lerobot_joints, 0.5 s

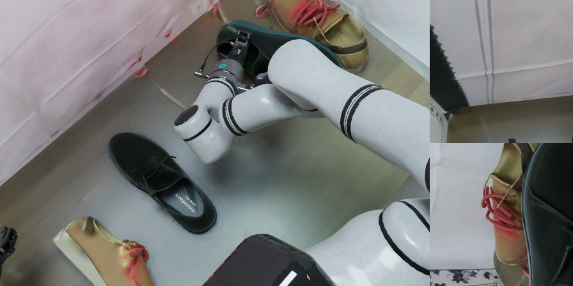R joints 55 109 -160 -46 -158 -85 45, 409 -399 94, 34 -77 -54, -22 49 -84, 7. L joints -20 -121 81 109 164 87 -186, 435 217 183, 58 -10 -81, -15 -99 1, 66. Camera 110 19 1024, 20 -21 -96, -73 -68 0
{"right_j1.pos": 54.8, "right_j2.pos": 109.0, "right_j3.pos": -160.5, "right_j4.pos": -45.8, "right_j5.pos": -157.5, "right_j6.pos": -85.5, "right_j7.pos": 45.3, "right_grip.pos": 11, "left_j1.pos": -19.6, "left_j2.pos": -121.0, "left_j3.pos": 81.4, "left_j4.pos": 108.9, "left_j5.pos": 164.0, "left_j6.pos": 86.7, "left_j7.pos": -186.2, "left_grip.pos": 100}

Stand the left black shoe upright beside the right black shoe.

{"right_j1.pos": 55.5, "right_j2.pos": 103.1, "right_j3.pos": -159.1, "right_j4.pos": -57.1, "right_j5.pos": -156.1, "right_j6.pos": -91.9, "right_j7.pos": 45.2, "right_grip.pos": 0, "left_j1.pos": -19.6, "left_j2.pos": -121.0, "left_j3.pos": 81.4, "left_j4.pos": 108.9, "left_j5.pos": 164.0, "left_j6.pos": 86.7, "left_j7.pos": -186.2, "left_grip.pos": 100}
